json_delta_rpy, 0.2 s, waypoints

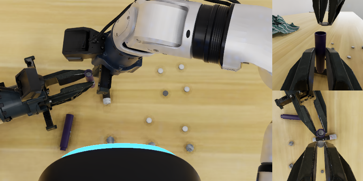R 258 48 110, 1 37 -93, 100 -6 -1, 8. L 257 70 69, 33 -95 0, -95 -33 1, 12. Camera 0 1 842, 30 -1 -95, 1 -100 1

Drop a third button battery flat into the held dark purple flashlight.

{"right": {"position": {"x": 0.8, "y": 2.0, "z": 0.2}, "rotation": {"roll": 0.6, "pitch": 0.1, "yaw": -0.2}, "grip": 0.04}, "left": {"position": {"x": 0.1, "y": 0.2, "z": 0.0}, "rotation": {"roll": 0.1, "pitch": 0.0, "yaw": 0.0}, "grip": 0.00}}
